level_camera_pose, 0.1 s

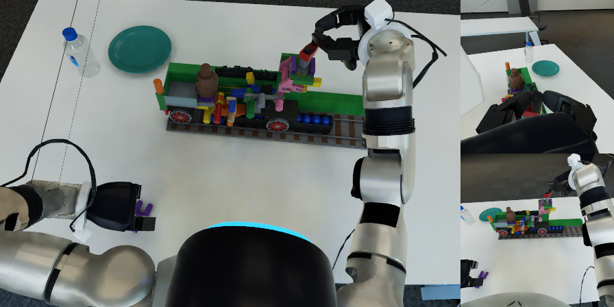R 153 425 441, -86 38 34, 37 -1 93, 14, tips -14 70 130, -14 92 128, -51 38 63. L -196 656 178, 6 99 16, 95 -1 -30, 39, tips 6 56 127, 7 105 135, 43 37 57. Camera 699, 0 90 44, 100 0 0
R538606360414538534537499593014t500500500i500500500m500500500 L451664295506599516595499470039t500500500i500500500m500500500

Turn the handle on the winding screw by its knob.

R539607359414538534536499593000 L451664295506599516595499470036
